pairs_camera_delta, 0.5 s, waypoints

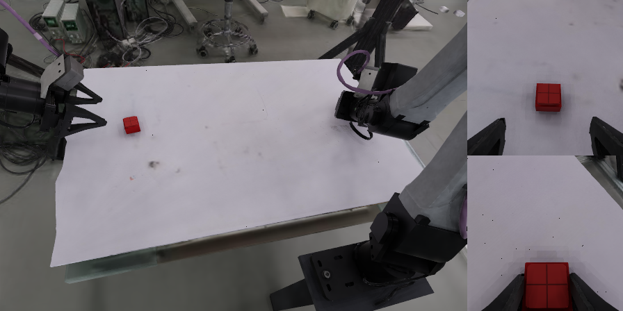R 308 -140 675, 6 -33 94, 98 19 0, 30. L -277 -92 501, 72 9 69, 39 77 -50, 63. Camera 460, 11 -56 -82

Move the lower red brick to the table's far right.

R: position x=-4 y=+4 z=+0 rotation rx=+0.1 ry=-0.7 rz=-1.1 grip=-30 | L: position x=+5 y=-1 z=-4 rotation rx=+0.4 ry=+2.3 rz=-0.2 grip=-1
